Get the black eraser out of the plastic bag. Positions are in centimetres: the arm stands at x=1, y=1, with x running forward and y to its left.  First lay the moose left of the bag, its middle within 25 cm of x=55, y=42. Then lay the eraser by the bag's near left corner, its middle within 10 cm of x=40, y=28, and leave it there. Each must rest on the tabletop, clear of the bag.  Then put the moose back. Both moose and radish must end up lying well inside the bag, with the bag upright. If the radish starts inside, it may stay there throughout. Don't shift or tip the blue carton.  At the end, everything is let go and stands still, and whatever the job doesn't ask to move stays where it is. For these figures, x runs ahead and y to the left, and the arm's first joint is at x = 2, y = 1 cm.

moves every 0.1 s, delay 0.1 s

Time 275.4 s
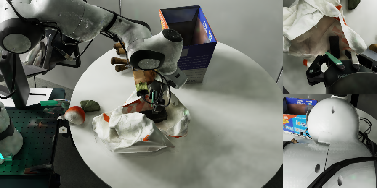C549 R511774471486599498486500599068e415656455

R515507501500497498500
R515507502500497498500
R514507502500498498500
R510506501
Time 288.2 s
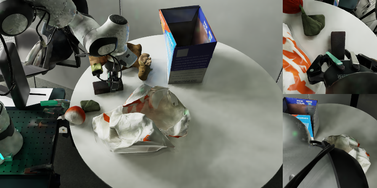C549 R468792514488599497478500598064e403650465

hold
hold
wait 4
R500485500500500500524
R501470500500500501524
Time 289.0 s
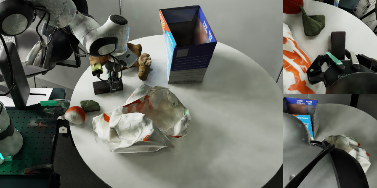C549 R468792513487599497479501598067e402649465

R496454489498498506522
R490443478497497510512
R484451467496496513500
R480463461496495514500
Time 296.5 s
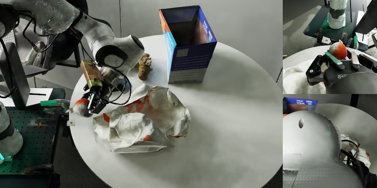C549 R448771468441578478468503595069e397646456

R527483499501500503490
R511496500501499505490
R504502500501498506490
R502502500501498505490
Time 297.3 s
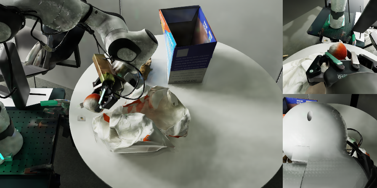C549 R455767468439576478468502595069e401648456

hold
hold
R498499501
R498500501
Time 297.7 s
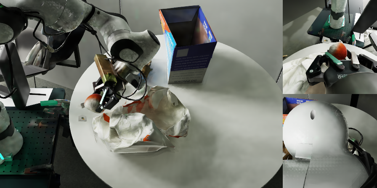C549 R455767467438576479468501595069e403648456

hold
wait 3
R512493499
R526487499500501498490
R538481499
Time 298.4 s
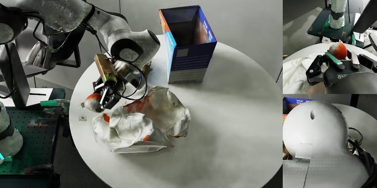C549 R456766468439576479468501595069e403648456

R534485499
R537488498500502500490
R541490498
R547490497500502501490
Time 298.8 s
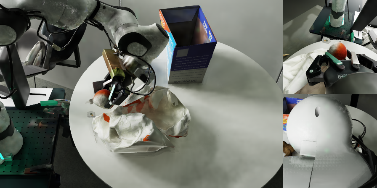C549 R465760467441578480470502595069e405650456

R538494497
R541495496
R544496495500501501490
R550495494
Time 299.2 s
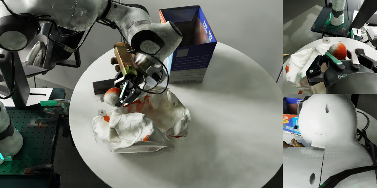C549 R476757466440578481472502596069e412654455

R540497496
R542501493
R545504491500500501490
R550506488
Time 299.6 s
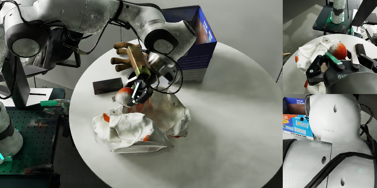C549 R487755464441578482473501596069e419660455

R540507491
R535517486500499502490
R531526482499498504490
R529531479499497504490
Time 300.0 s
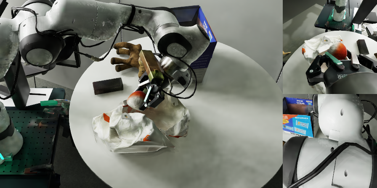C549 R497756460440578483473501596069e427668455

R516537478499495505490
R502540479499493506490
R490541480498492507490
R492530487498494504490
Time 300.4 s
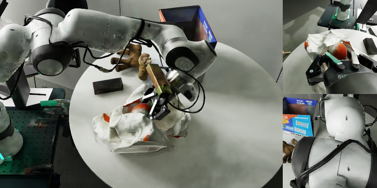C549 R499766453436574480470500595069e433675454

R485528487499494503490
R480527485500493502490
R475527482500493502490
R476522483500494502490
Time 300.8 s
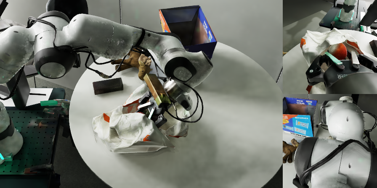C549 R495775450433571476465498594069e435677453

R476517484500495501490
R479512486500496499490
R481509488500496498490
R482507490500497498490
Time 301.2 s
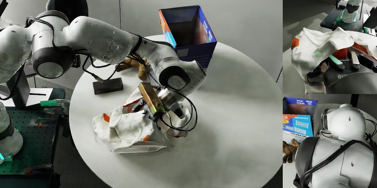C549 R489780446432569474462497593069e434676452

R484506491500497498490
R487506492500497498490
R488506492500497498490
R489506492
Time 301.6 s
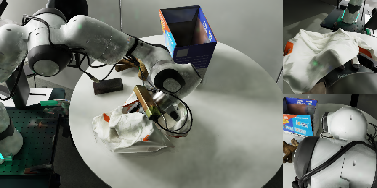C549 R485782444432568474461497592069e432673451

R489506492
R492505493
R494503494
R496502495
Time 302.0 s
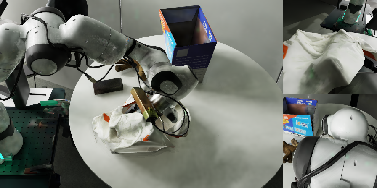C549 R483783443432568473461496592069e431672451

R497502496
R498502496
R498502496
R498501497
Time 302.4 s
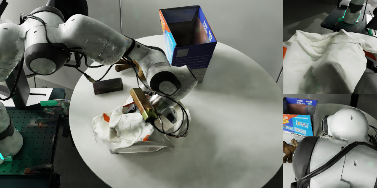C549 R483784443432569473460496592069e431671451

R498500498
hold
hold
hold
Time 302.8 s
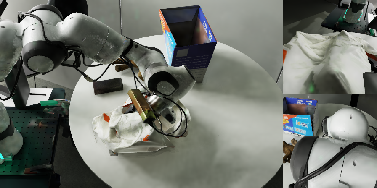C549 R482784442434570473459497591069e429670451

hold
hold
hold
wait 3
R502501501500500501519
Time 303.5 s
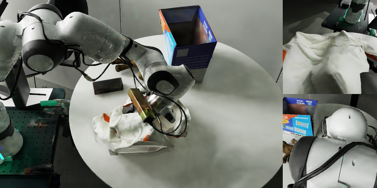C549 R482784442434570472459497591069e429669452

R502501501500500501519
R502501501500500501519
R502501501500500501512
hold
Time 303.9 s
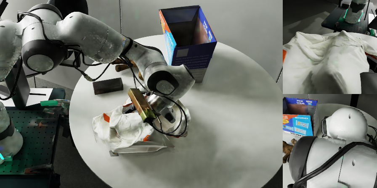C549 R482784442434570472459497591087e429669452

hold
hold
hold
hold
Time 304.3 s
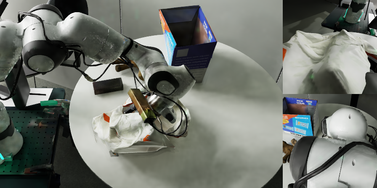C549 R482784442434570472459497591088e430670452

hold
R499498500
R499498500
hold
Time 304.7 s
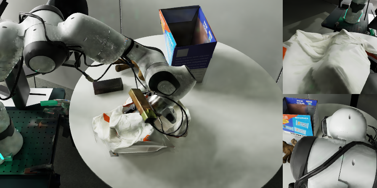C549 R482784442433569472459497591088e430671452

hold
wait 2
R510490506500501499500
R521481512499502498500
R531479521496506495500
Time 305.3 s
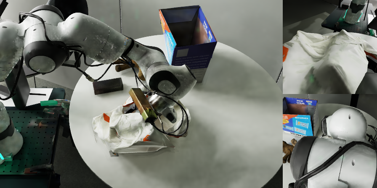C549 R483783443433569472459497591088e430671452

R537482528494509493500
R533489529493511493500
R530495532492515491500
R528499533491519489500
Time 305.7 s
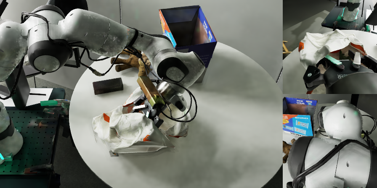C549 R494775450437572471465507593088e432673455

R525499532491522487500
R523497530491523486500
R520496527492524486500
R519496526492524485500
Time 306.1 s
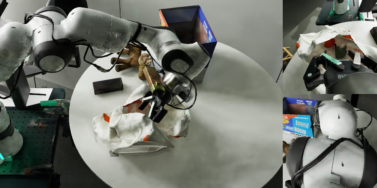C549 R499774457441576474481518597088e433675457

R517496525493525484500
R514495525494525483500
R511493525494525483500
R507491524495526484500
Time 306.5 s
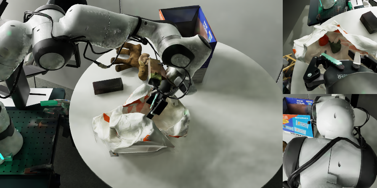C549 R505772464447583480505527596088e432674459

R502491524496526484500
R499492524496526485500
R496492524497527485500
R495493524497527485500
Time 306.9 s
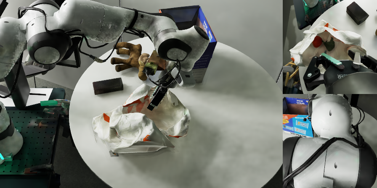C549 R509769472457590487534529589088e428669460

R493493524498528486500
R491494525498528486500
R489495526499528487500
R488496526500528487500
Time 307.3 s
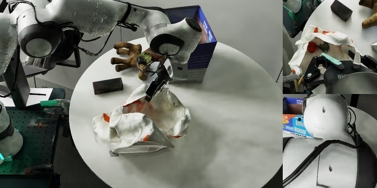C549 R510768479466594492555527579088e424664461

R486496527501529488500
R486497527501529488500
R485498527502529489500
R484498527502530489500
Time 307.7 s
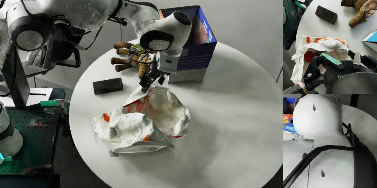C549 R509767489476597498575520563088e418659462

R483499528503530489500
R483499528503530490500
R482499528504530490500
R483500528505530491500
